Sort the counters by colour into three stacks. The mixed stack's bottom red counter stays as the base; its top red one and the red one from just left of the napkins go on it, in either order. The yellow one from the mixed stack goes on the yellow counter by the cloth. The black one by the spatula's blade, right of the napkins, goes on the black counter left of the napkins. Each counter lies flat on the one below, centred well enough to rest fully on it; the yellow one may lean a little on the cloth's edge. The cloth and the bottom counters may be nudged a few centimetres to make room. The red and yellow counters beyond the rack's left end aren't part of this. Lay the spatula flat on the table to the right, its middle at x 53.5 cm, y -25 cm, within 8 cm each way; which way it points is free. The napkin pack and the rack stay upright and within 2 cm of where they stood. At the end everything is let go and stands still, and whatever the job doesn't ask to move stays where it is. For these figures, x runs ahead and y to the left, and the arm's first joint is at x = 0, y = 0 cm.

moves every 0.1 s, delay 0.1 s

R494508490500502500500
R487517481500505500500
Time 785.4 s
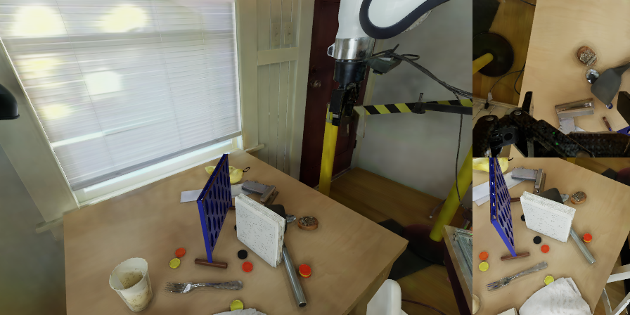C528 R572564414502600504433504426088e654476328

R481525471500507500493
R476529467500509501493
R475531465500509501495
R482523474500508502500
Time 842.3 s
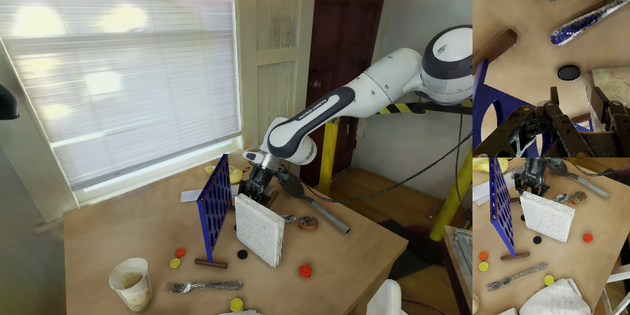C528 R495639407454581465560499420040e619527390

R499496500
R500497499
R500498499
R500498499
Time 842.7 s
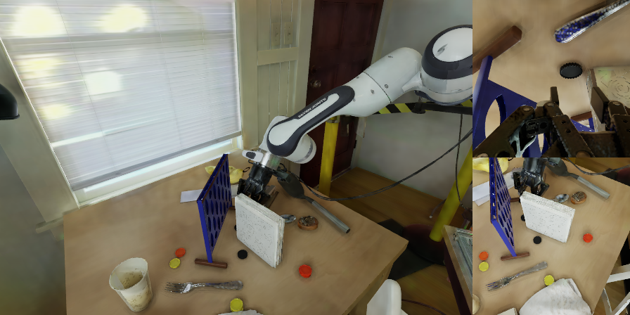C528 R495638408453581464561500421040e618527390

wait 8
R499506500
R497513500
R493519498
R489525496
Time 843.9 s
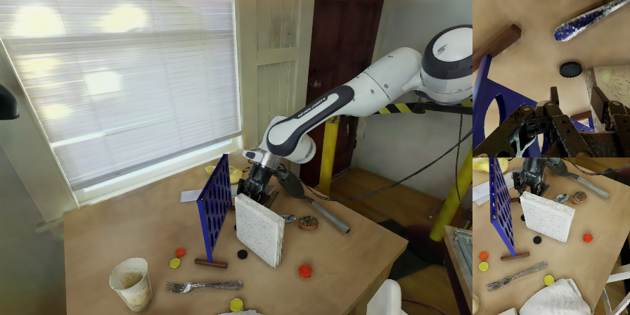C528 R495638408454581464561500421040e618527390

R486526495
R485526496
R486523498
R488521500
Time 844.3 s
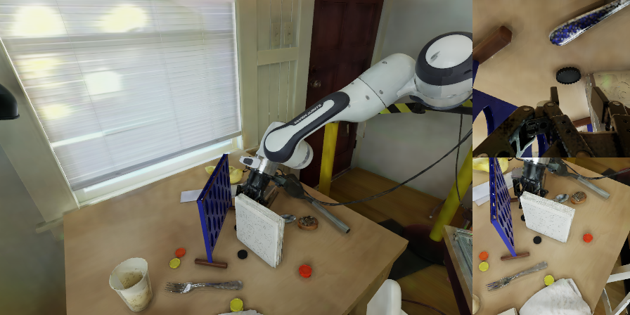C528 R493643405455581463562499422040e615530390

R492518500
R495515499
R495514499
R495514499
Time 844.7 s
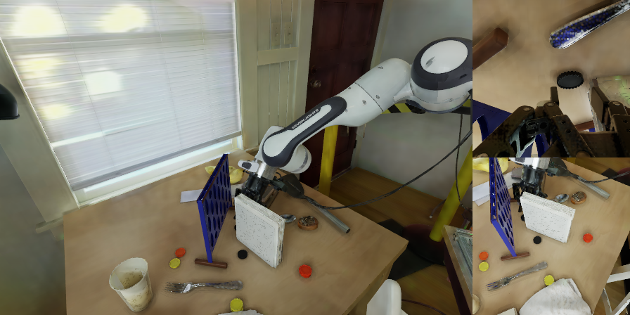C528 R492646404455581463562499422040e614532390

R494514499
R494515499
R493515499
R493515500
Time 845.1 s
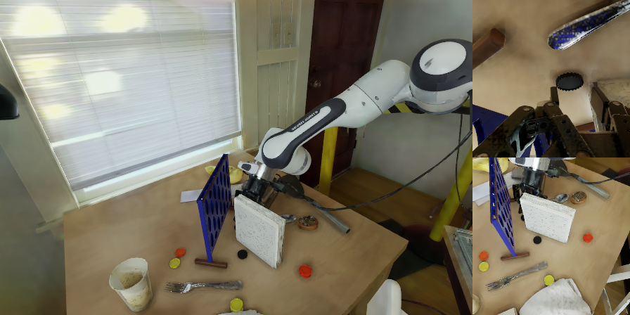C528 R491647403455581463562499422040e613532390

R493514501
R494512502
R494511502
R495511503
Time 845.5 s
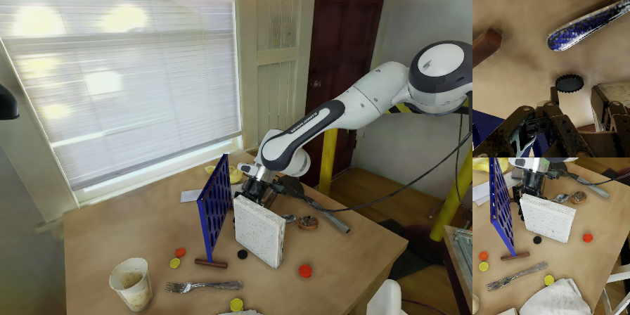C528 R491648402455581463562498422040e613533390

R495510503
R496510503
R497507502
R498504502
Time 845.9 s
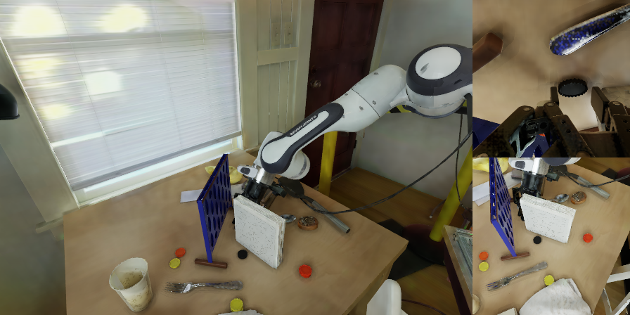C528 R490650402454581464561499421040e612535390

R499500502
hold
hold
hold
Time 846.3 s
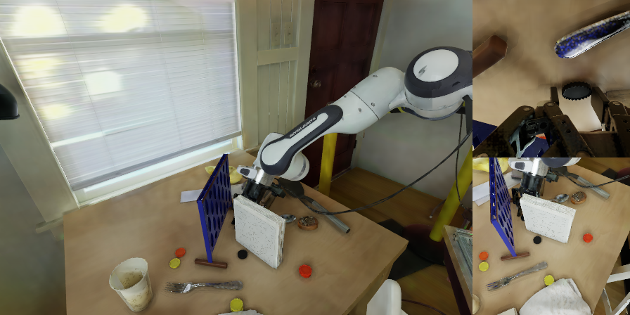C528 R489651403453581464561500421040e612536390

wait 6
R501499500500500500460
R501499500500500500460
R502499499500500499462
R502500499499500499470
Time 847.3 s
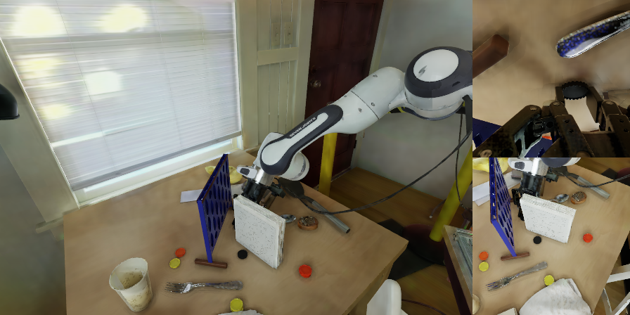C528 R489651403453581464561501421030e612536390

R502500499500500499470
R502500499500500499470
R502500499
R502500499
R502500499
R502500499
R507491502502502497490
R512482506503504495490
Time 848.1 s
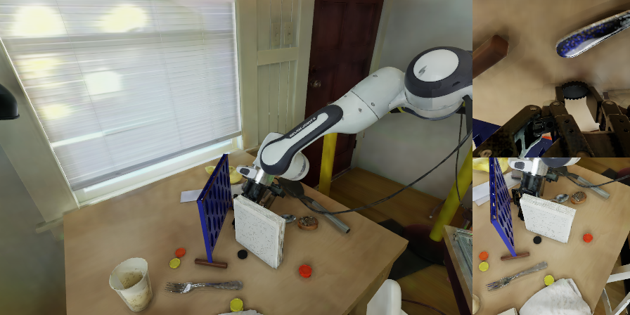C528 R489651403453581464561500421030e612535390

R518468510506508491490
R523456512509511488490
R526445510510515485490
R528439507511517484490
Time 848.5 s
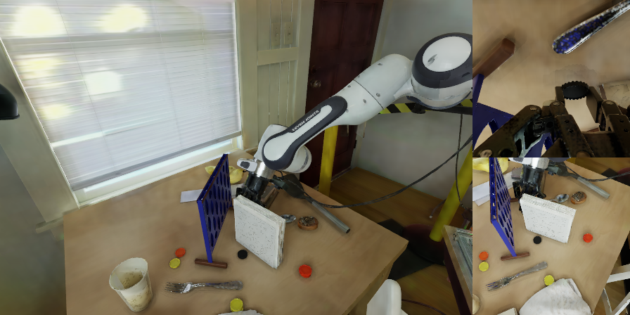C528 R493644407457586471554499416030e612527386

R528438501509520484490
R528440497508522485490
R526445492506523487490
R524449489504524488490
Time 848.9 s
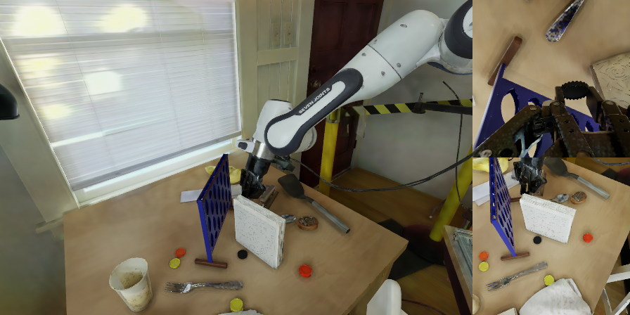C528 R498626409466593487535500406030e612509373

R520455484502525490490
R516459481501526492490
R511464477501526493490
R508469474500526494490
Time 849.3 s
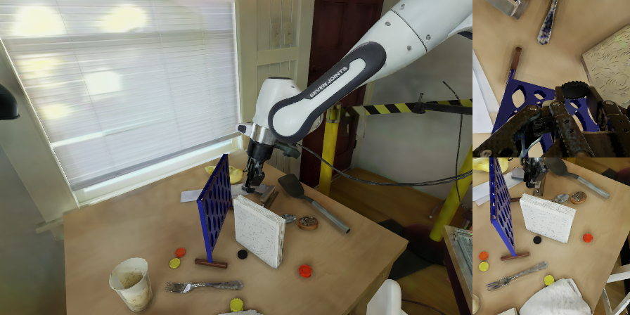C528 R502612406474596498509500400030e613497361

R503474471500526496490
R500479469499526497490
R497484466499526497490
R494488465499526498490
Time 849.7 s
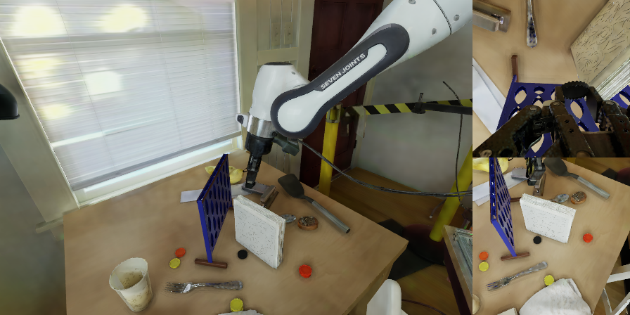C528 R501603399478597505481500402030e614492352

R492492463500526498490
R490496463500526499490
R490500462500526500490
R489502463500525500490
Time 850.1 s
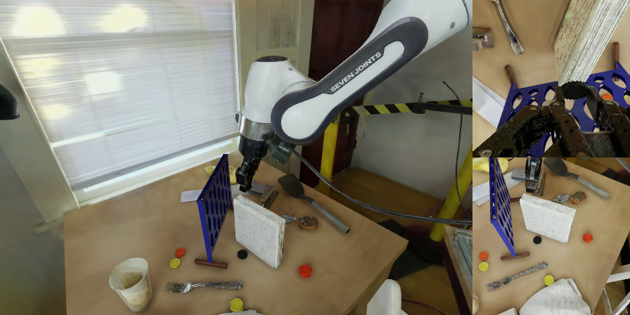C528 R498600389481598511454501411030e613490346

R489506464500525501490
R489508465501525501490
R490512467502526502490
R490517468503526502490
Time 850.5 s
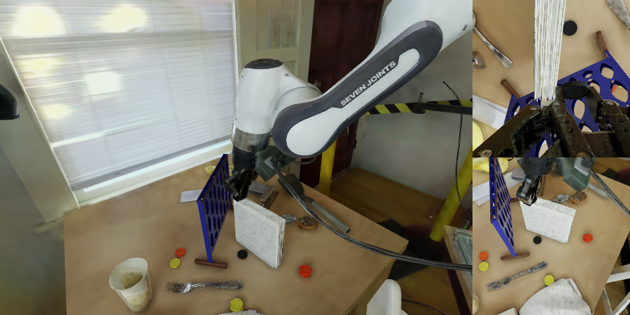C528 R494600379482597517431500427030e611490341

R491523471504525503490
R490529473504525503490
R492535478506524503490
R492539481507524503490
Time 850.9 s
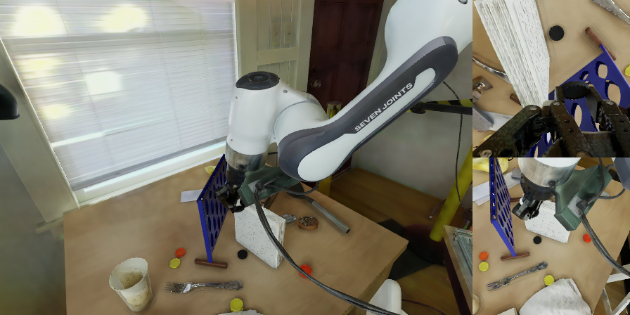C528 R492604371485595526414500449030e608491336

R493542485508523503490
R493545488509523503490
R494547493509523502490
R494549497510523502490
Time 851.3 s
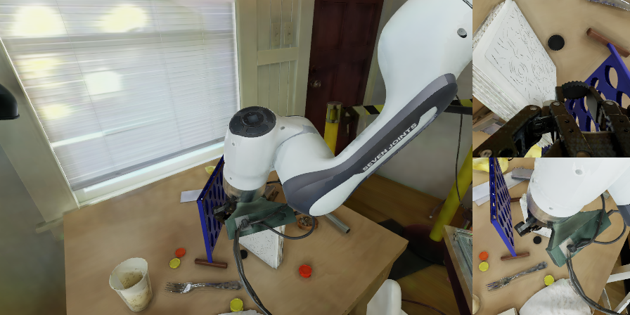C528 R493614368490592538404500473030e602495331

R495552503511523501490
R495555506511523500490
R494543505508516499490
R492542507507514498490
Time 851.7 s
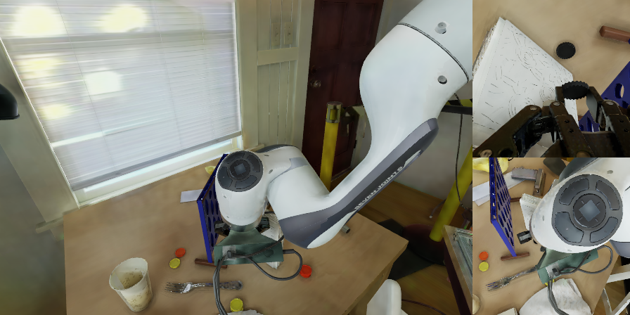C528 R495626369499588548400499499030e594502327

R493539509507513498490
R494538509506513498490
R493531504504509498490
R493530501503507498490
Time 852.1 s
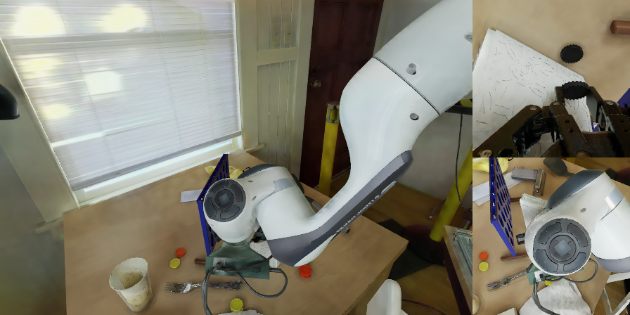C528 R495634373506584554401499513030e587509325

R494528500502506498490
R496527499502506497490
R497526498501506497490
R497524496500505497490
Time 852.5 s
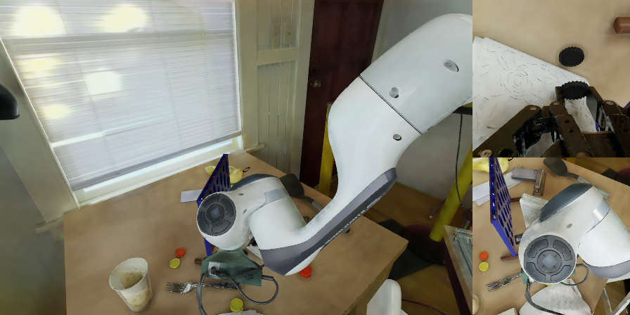C528 R494639376510582557402498521030e584515324

R496523496499504497490
R497523496499503497490
R497523496499503497490
R498523495499503497490
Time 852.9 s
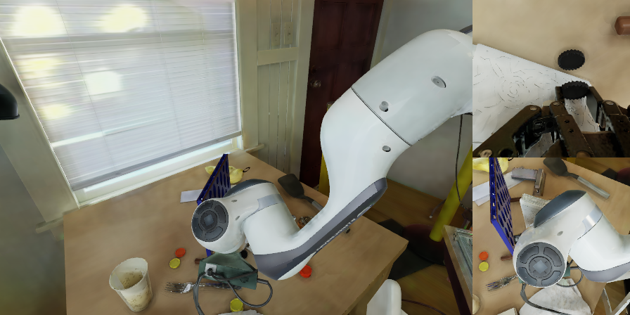C528 R494641378513580558403498525030e582518324

R498521494499502498490
R498519492498501498490
R498516491498501498490
R498515491497500497490
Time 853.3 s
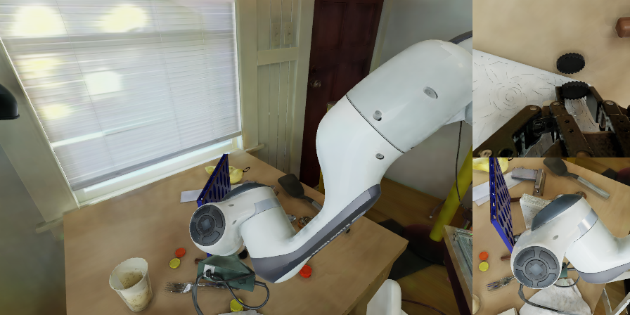C528 R494643378515580558404498527030e580521324

R499514491497500497490
R499515491497500497490
R499513491498499497490
R499510494498498498490
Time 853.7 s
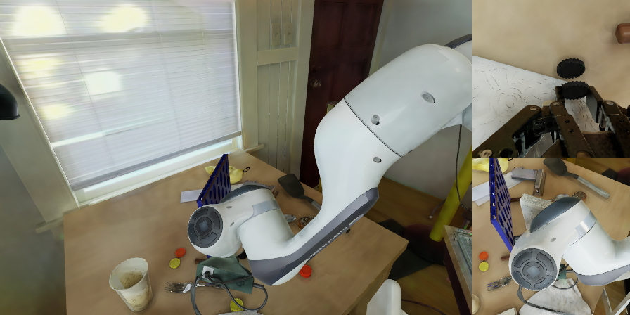C528 R494645377516580558404498529030e580522323

R499505496
hold
hold
R500498500
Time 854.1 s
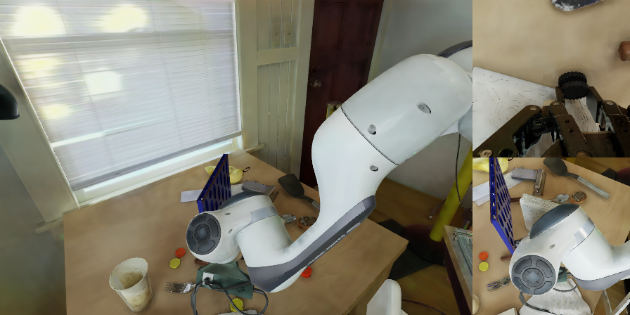C528 R493647376516580557404500527030e579524323

R501498500
R502499501
R502499501
R502499500
R502499500
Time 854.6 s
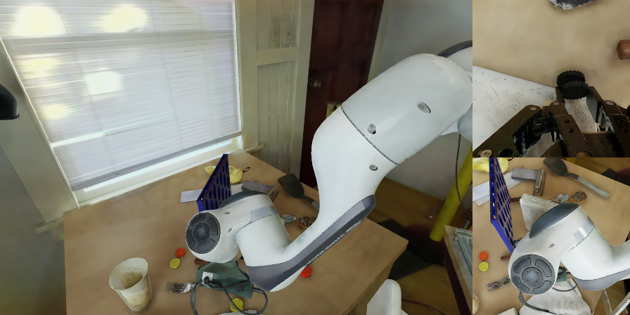C528 R493647376516580557404500527030e579524323

R501499499
R501498499
R501498499
R501499499
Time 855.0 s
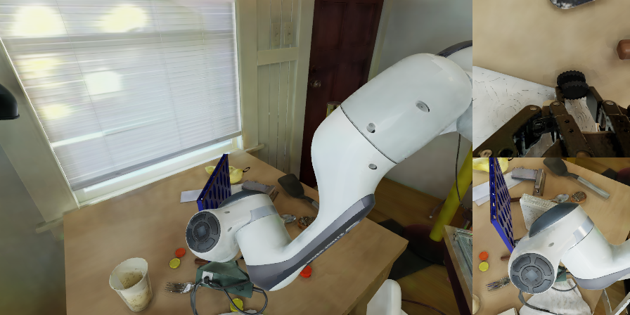C528 R493647376516581557404500527030e579524323

R502499500
R502500500
R502500500
hold
hold
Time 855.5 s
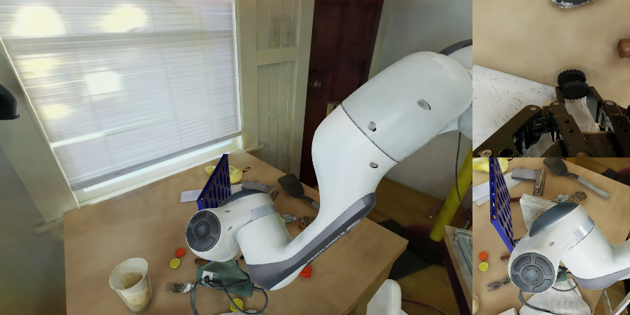C528 R493647376516581557404500527030e579523323

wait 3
R500503500
R500506500
R500507500
R499507501
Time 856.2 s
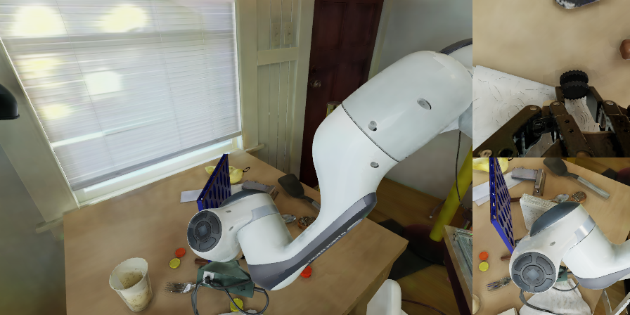C528 R494647376517581556404501527030e579523323

R498506501
R498505501
R497505502501501500514
R497505502501501500511
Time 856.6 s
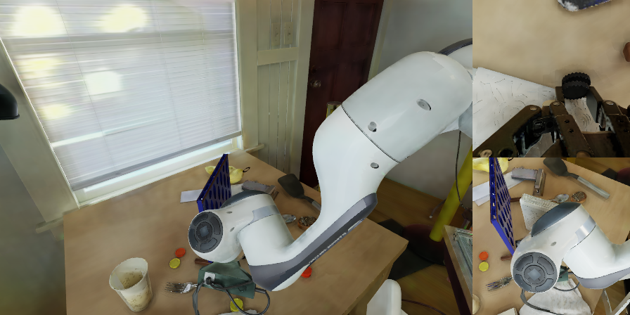C528 R494648376517581556404501527030e579523323

R497504502501501500511
R497504502501501500506
R497503502
R496502501
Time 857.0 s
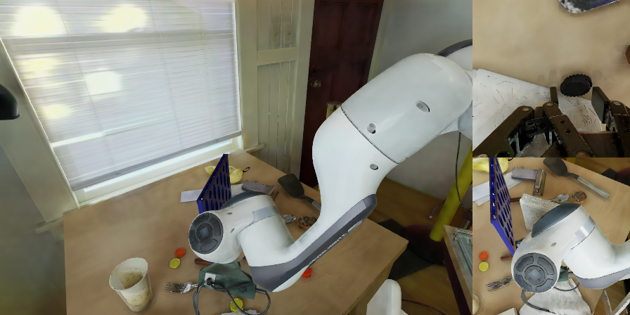C528 R495649376517581556404501527041e579524323

R497501501
R498500501
hold
R501498501
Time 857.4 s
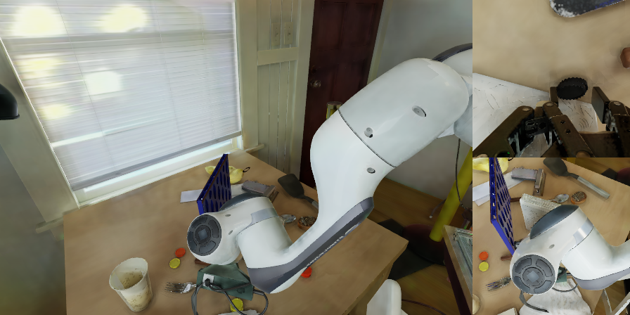C528 R493649376516581556404500527041e578525323

R502498500
R502492495
R501487490500499500500
R500477481499496500500
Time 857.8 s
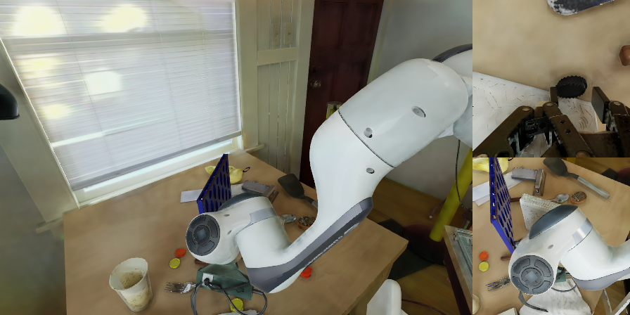C528 R493649376517581557404500528041e578525323

R501467474498493500500
R504456467493489501500
R509448465488487501500
R514447467482487502506
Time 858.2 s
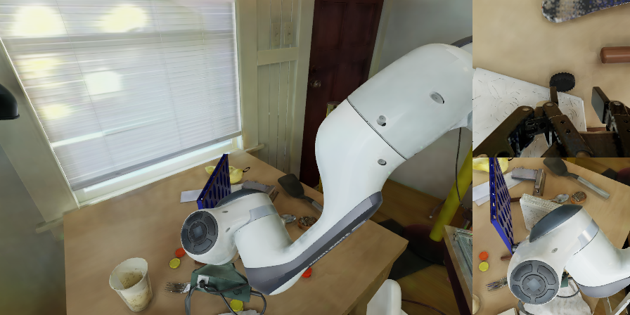C528 R490642370513582556403499523041e581520322

R517450470477488503506
R520456474474489503509
R522460477473490503500
R523463477473490503507
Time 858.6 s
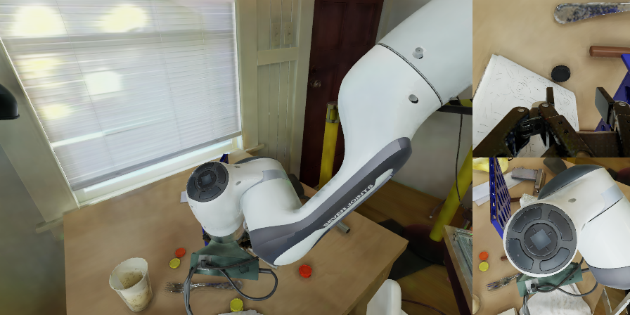C528 R491628363506592539401501514050e589507326

R522465476474491503500
R520470478478491503500
R518474480482492503500
R516484485488494502500
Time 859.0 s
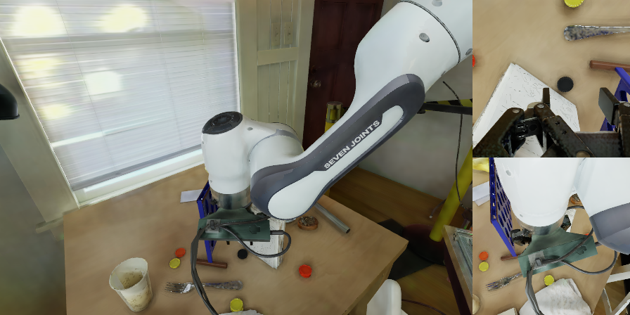C528 R494619358503599515400502508055e597499333

R514491488493496501500
R513496491496497500500
R511498492498497500500
R511498494498497500500
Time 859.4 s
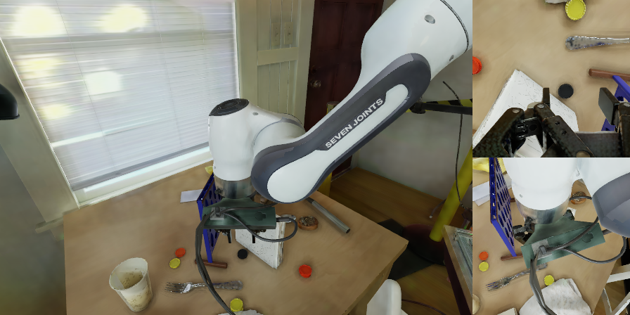C528 R495616356502600509400501506055e600497335

R510498495
R509497497
R506497499
R502497499
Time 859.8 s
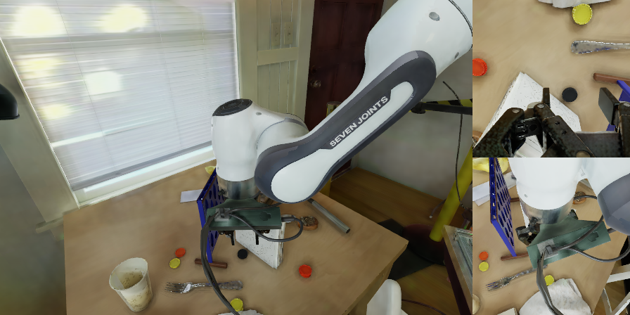C528 R497616355502600507400502504055e601496334

hold
hold
R498502500
R498502501
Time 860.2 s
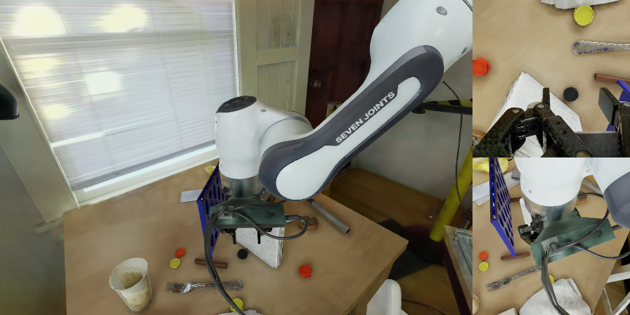C528 R498615355501600507400501503055e602495334

R498502501
R498501501
R498501501
R498501501
R498501501
R498501501
R498501500
R498501500
R498501500
R498501500
R498501500
R498501500
R498501500
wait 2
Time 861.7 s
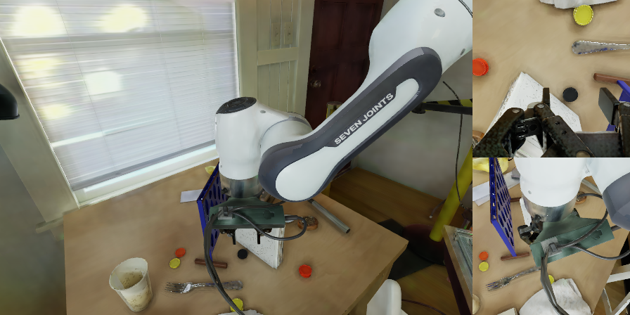C528 R498616355501600507400501503055e602495334

hold
hold
hold
hold
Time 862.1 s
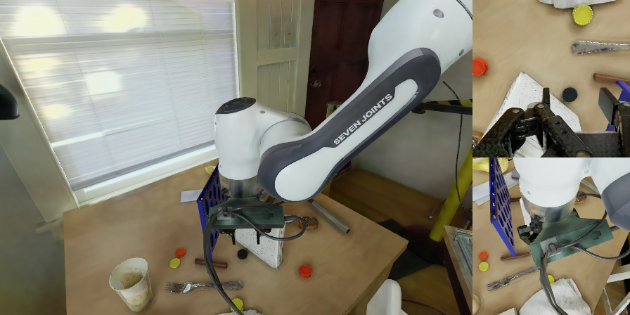C528 R497616355501600507400501503055e602495335

done
